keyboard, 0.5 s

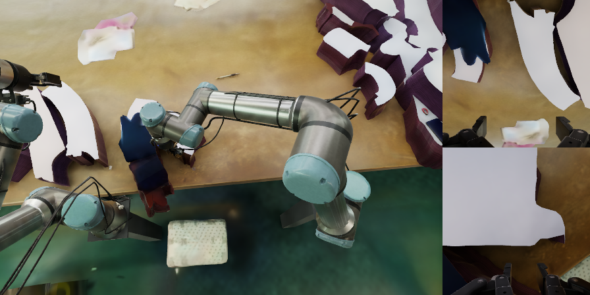R -213 924 388, 0 100 0, 85 0 -52, 35. L -575 628 505, -5 87 49, -99 0 -11, 87. Camera 1058, -1 91 41, 100 1 0

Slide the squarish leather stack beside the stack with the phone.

R> a3 f65 w3 i1 e1
